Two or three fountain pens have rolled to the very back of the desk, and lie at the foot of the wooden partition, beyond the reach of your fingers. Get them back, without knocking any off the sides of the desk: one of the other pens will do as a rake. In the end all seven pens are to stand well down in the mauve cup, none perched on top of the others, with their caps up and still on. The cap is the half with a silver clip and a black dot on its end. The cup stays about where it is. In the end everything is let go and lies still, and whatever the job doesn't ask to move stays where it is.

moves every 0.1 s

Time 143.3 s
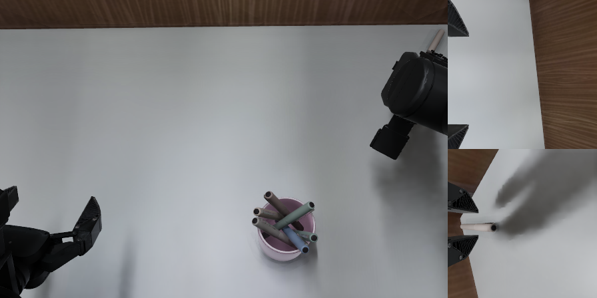C568 R584708371534577555415500553032e573594278 L435670303510559580599502486108e413657184

R508525513
R507525508500500500500
R504516503
R502509502
R501507502
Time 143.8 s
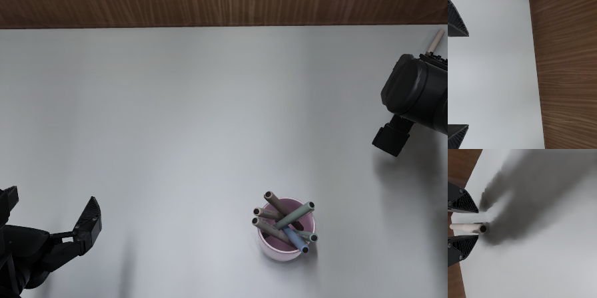C568 R587716375534576555415500552032e569604278 L435670303510559580599502486108e413657184

R501508502
R500506501500500500468
R499503499500500500468
R499501499500500500478
R500501499499500500486
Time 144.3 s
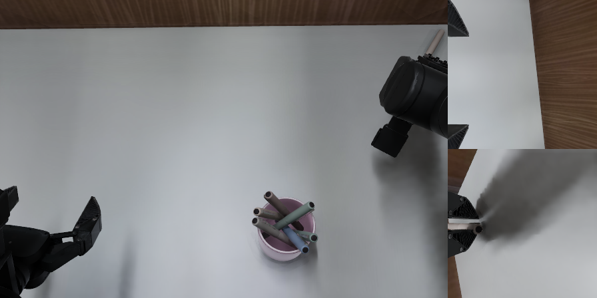C568 R587717375534576556415500552015e569606278 L435670303510559580599502486108e413657184

R500501499499500500486
R500501499500500500486
R500491496
R500481493
R501473495e520470499
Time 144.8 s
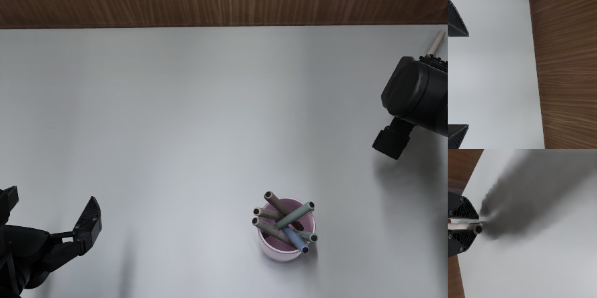C568 R586714373534576555414501551015e571601278 L435670303510559580599502486108e413657184

R502471496e520472497
R500483498
R499492502
hold
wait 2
R496487486494498505490
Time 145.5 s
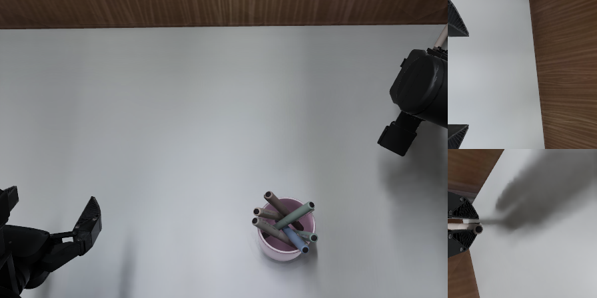C568 R586708370532578554414500551015e576593277 L435670303510559580599502486108e413657184

R492475472488496510490
R495460474488495511490
R494457475488495511490
R491457473487496510490
R489457473486497509490
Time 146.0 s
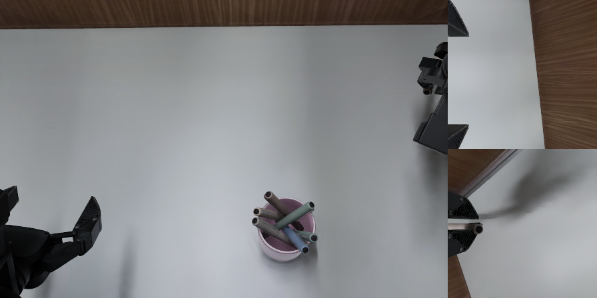C568 R580691353512594532410496544015e586574271 L435670303510559580599502486108e413657184

R486458473486498509490
R485458474486499508490
R480461473485500508490
R476463474485501508490e500495498
R473467473486502508490e500498499
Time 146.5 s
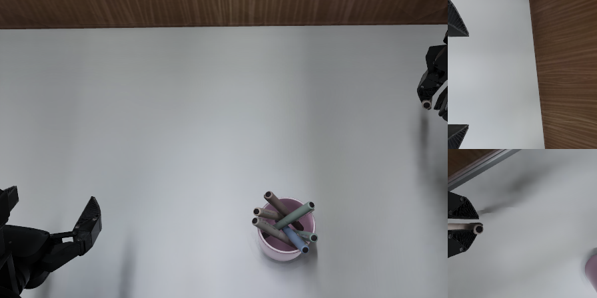C568 R569672336497600503411496545015e587567269 L435670303510559580599502486108e413657184

R469471472486503509490
R473477474487503506490
R477483479489503504490
R477486478490503505490
R476488478490504505490
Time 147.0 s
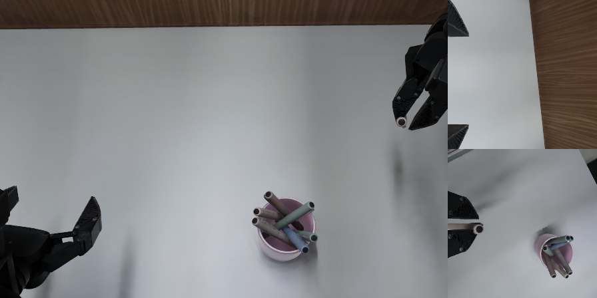C568 R555661323485597481414497551015e586565269 L435670303510559580599502486108e413657184

R475489478490505504490
R475490478490505504490
R474491478490505505490e504499497
R473492478490505505490e505500497
R470492478490505505490
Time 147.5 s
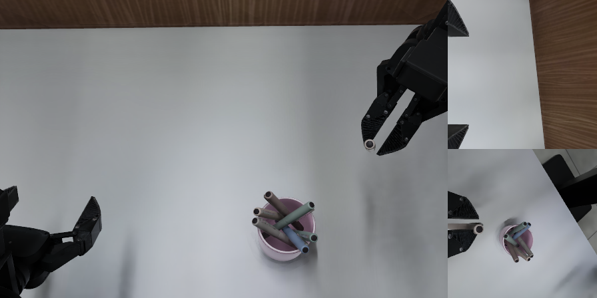C568 R541657311475590465420501560015e587563267 L435670303510559580599502486108e413657184

R482496487494503503490
R482496488495504503490
R475495483493506504490
R471495478491506505490
R484498487494504503490
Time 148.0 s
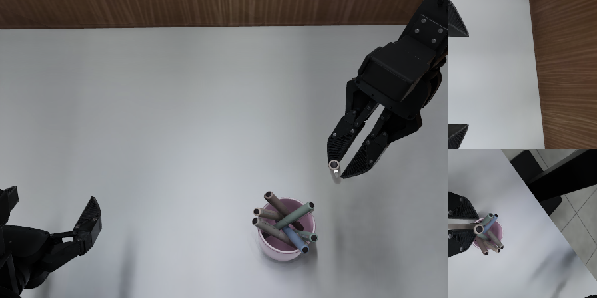C568 R530654303465583457425503566015e587562267 L435670303510559580599502486108e413657184

R483500487495504502490
R475499483493506504490
R472498480492506504490e505504498
R482499487495504503490e506505498
R483498489496503504490
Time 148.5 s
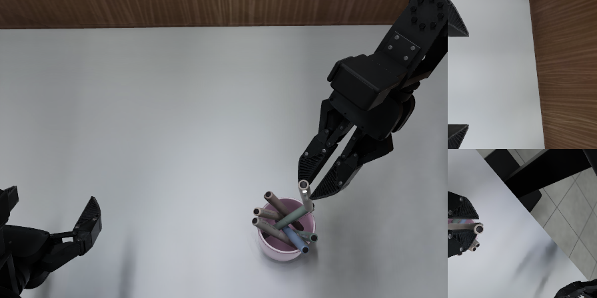C568 R519653296457576452431507572015e588562266 L435670303510559580599502486108e413657184

R484500490495504503490
R486501490496503502490
R488501492497503502490
R490500493497502502490
R492500495498502501490
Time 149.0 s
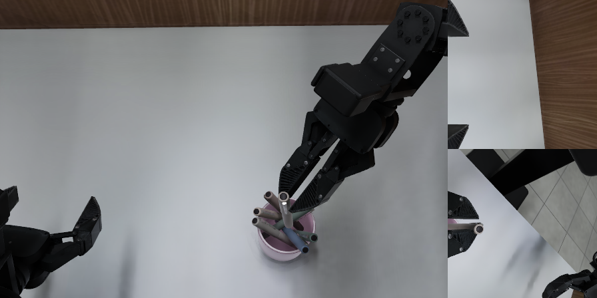C568 R513653292452572450435509575015e588562266 L435670303510559580599502486108e413657184

R493500496498502501490
R494499496
R494500496498501501490
R493500496
R495501497499501501490
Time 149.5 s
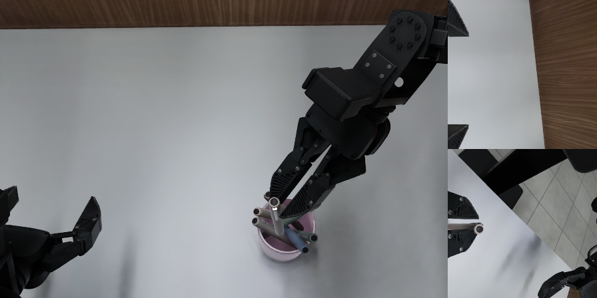C568 R510653290450570449436510576015e588562267 L435670303510559580599502486108e413657184

R497500498e504503499
hold
hold
hold
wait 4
R501510500500500499490
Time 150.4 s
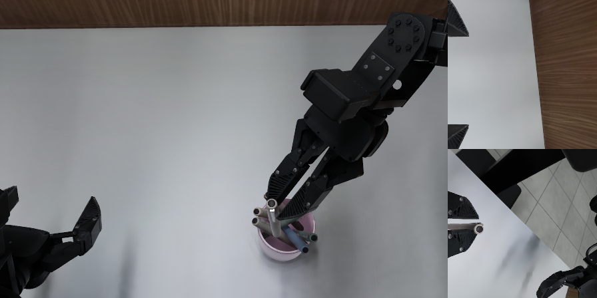C568 R510654289449569449437510577015e588564267 L435670303510559580599502486108e413657184

R502519499500500498490
R503526499
R504530499
R504532498
R504531498
